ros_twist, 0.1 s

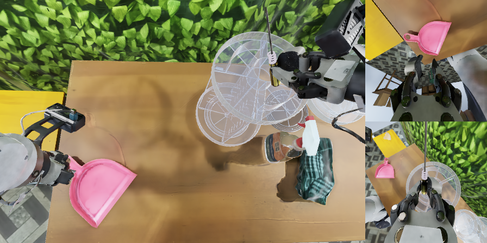R 503 -194 389, 51 66 -55, 80 -60 3, 14. L 333 234 215, 0 -1 -100, -42 -91 1, 21. Camera 299 7 720, 29 -7 -96, -1 -100 7

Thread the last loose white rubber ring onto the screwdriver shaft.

right_twist: {linear: {x: 0.043, y: -0.069, z: -0.013}, angular: {x: 0.03, y: 0.02, z: -0.11}}
right_gripper: {position: 0.000}
left_twist: {linear: {x: -0.005, y: -0.005, z: -0.003}, angular: {x: 0.00, y: 0.00, z: 0.00}}
left_gripper: {position: 0.021}
